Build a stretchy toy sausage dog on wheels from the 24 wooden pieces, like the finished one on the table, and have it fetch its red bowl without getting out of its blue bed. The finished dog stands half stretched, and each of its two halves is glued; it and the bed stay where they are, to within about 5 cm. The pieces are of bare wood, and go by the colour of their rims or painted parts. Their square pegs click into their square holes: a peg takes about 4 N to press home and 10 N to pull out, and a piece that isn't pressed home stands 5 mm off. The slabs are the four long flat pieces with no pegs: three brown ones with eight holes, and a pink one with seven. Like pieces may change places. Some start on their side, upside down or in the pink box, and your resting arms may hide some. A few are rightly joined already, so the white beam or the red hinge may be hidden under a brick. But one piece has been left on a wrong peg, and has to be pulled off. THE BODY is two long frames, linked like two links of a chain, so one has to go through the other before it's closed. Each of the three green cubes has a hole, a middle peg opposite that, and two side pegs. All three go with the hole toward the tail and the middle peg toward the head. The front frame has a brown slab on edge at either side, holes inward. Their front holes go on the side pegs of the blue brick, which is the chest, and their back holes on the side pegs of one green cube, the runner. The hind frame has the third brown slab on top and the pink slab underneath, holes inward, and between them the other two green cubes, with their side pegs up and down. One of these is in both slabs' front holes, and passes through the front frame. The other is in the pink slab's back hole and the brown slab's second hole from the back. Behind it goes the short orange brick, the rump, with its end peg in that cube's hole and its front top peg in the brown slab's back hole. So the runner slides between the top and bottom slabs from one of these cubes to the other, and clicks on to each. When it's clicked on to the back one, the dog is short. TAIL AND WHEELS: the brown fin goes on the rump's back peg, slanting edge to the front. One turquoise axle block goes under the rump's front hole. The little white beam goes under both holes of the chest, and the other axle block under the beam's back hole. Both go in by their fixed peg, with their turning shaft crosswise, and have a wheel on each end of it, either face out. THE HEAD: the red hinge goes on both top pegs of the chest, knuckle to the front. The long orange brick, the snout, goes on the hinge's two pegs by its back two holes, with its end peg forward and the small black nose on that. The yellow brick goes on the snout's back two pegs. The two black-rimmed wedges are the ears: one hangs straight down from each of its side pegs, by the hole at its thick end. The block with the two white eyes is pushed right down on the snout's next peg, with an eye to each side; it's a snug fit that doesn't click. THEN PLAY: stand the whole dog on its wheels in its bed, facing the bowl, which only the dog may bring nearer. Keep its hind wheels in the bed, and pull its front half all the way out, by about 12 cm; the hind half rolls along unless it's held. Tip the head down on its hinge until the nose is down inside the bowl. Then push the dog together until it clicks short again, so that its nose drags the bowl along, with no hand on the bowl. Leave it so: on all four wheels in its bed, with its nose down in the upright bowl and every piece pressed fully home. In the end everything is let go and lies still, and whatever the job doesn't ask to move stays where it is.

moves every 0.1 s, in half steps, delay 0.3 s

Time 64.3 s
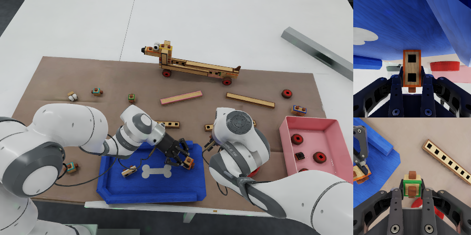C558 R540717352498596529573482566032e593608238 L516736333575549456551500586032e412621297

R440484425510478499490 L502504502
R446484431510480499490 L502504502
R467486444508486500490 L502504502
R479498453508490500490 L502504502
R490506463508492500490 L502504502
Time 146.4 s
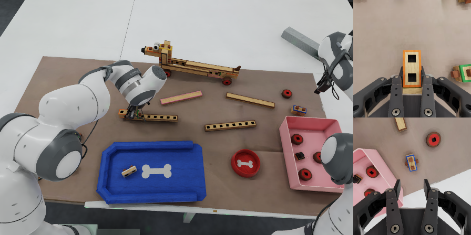C558 R659699408500600500552500585048e616626296 L439740396451587499507505600032e417627305

L490570465490500501490
L490572465488500499490
L490570465488500499490
L490570465488500499490
L490570465488500499490
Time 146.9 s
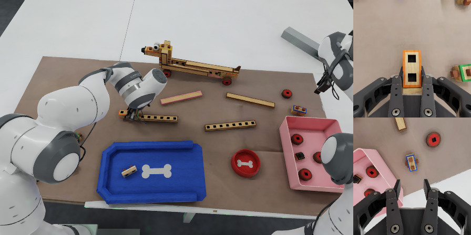C558 R659699408500600500552500585048e616626296 L439740396450586503507501600032e417626304

L490570465488500499490
L490570465488500499490
L490570465488500499490
L490570465488500499490
L490570465488500499490
L495536482494500498490
L500500500500500500490
L500500498500500500518
L498502498500500500518
L498502498500500500518
L500500498500500500513
hold
L504494498
L504492498
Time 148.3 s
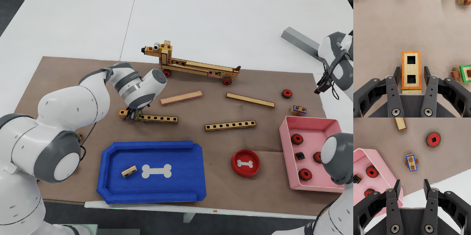C558 R659699408500600500552500585048e616626296 L439741396450586502507501600049e417627304

L504492498
L502494498
L500494496
L500496496
L498468496
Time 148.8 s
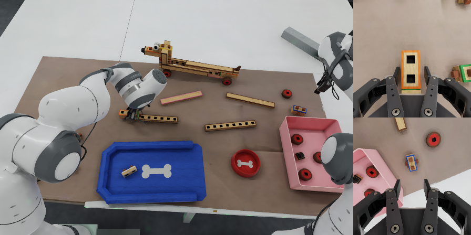C558 R659699408500600500552500585048e616626296 L439741396450586503507501600050e417627304

L496440494
L494398492
L491364488
L493352486
L499354482492502496500
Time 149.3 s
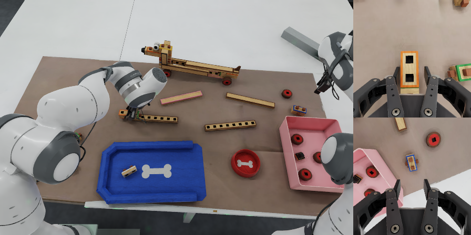C558 R659699408500600500552500585048e616626296 L439737397450586504507499600050e417626303

L503404480490502495500
L507454482490502495500
L507494484490504495500
L507512484488504497500
L507514484488504497500
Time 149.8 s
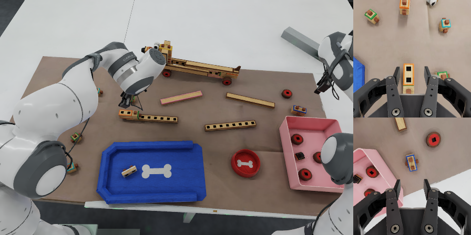C558 R659699408500600500552500585048e616626296 L438712398448585506506496600050e414620295

L507514484488502497500
L505512488490502497500
L504508492494502496500
L502504498
hold
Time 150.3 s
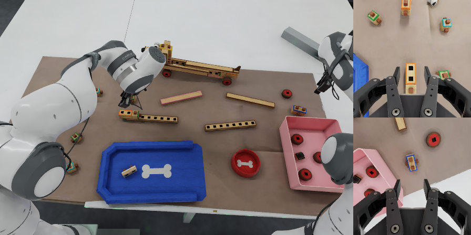C558 R659699408500600500552500585048e616626296 L438711397449586505506498600050e414620294

hold
hold
hold
hold
R508530498500492500507 L485500491505494490506
R516558495500484500507 L471502482509490481506
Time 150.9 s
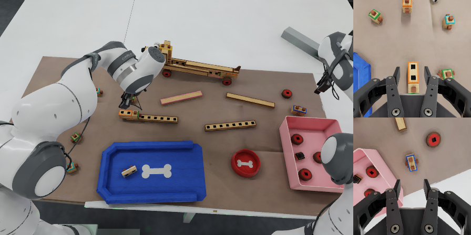C558 R659699408500600500552500585048e616626296 L438713395450586503507501600050e414620294

R522576493500480500506 L460502474511488477506
R528594492500476500500 L448498463515486475500
R529600490500474500500 L445496455516486473500
R531602488502474500500 L445496449516486473500
R523574491502480500500 L457496454513490479500
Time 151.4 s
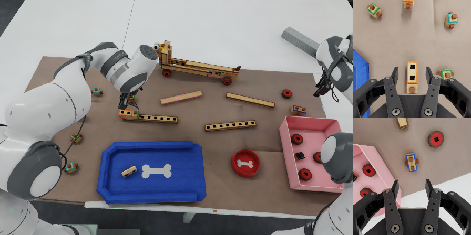C558 R660703408500600499548501588055e616626297 L437714396456590502504500600055e412619293

R516574491502484500500 L453498453513490479500
R512576493504484500500 L453502453515488475500
R508576496504486500500 L453504455515488475500
R506558496502490502500 L441504449516486469500
R502536496502494502500 L435502442518484465500
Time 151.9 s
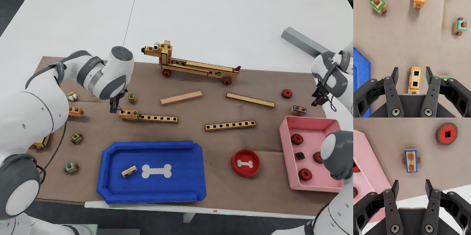C558 R665720406500600498536502593055e618629299 L429714391471596506494492599055e405613281

R500516500504494502500 L428500436520482461500
R498506502504496502500 L424500432522480459500
R498504500 L424500428522480457500
R498504500 L426500428524478457500
R498504498 L430502428524478459500
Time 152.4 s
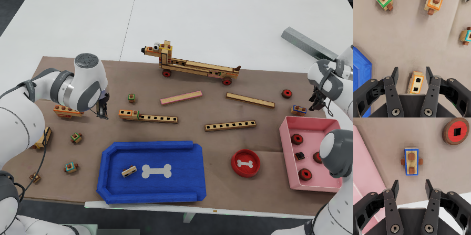C558 R666728406500600498532502595055e619630301 L419715385491599512481486597055e399610268

R498502496 L432502430524478459500
R498500494 L436502430522480459500
R498498496 L438500431522480457500
R498496496 L444500433521480455500
R498494496 L450498435523480455500
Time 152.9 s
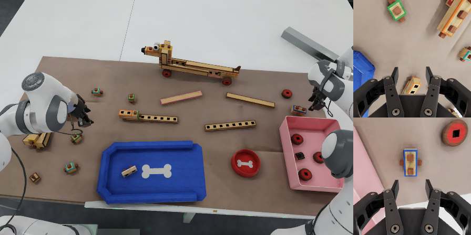C558 R666729406499600499531501595055e620630300 L404716377515596524463482591055e392609251

R500494496 L454498435523480455500
R500496496 L456498436523480453500
R500498496 L460500440523480453500
L465502444523480453500
L469506448525480452500
